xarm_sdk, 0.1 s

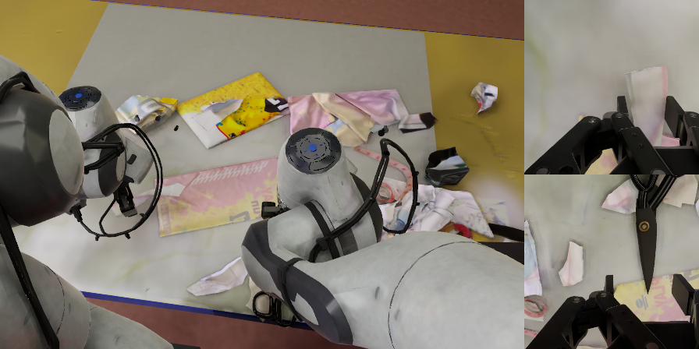R 295 -25 163, 16 -2 -99, -9 100 -3, 58. L 340 350 61, -6 0 -100, 85 53 -5, 39. Camera -75 -4 968, 50 7 -86, 14 -99 0
right.set_servo_cartesian([295.5, -25.1, 162.9, -178.3, 8.8, -174.7])
right.set_gripper_position(561)
left.set_servo_cartesian([340.1, 349.6, 61.2, -177.3, -1.8, 122.1])
left.set_gripper_position(372)

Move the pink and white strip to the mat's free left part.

right.set_servo_cartesian([287.1, 6.2, 120.9, -179.6, 4.6, -174.9])
right.set_gripper_position(558)
left.set_servo_cartesian([331.6, 390.1, 69.4, -179.8, -0.1, 124.2])
left.set_gripper_position(0)
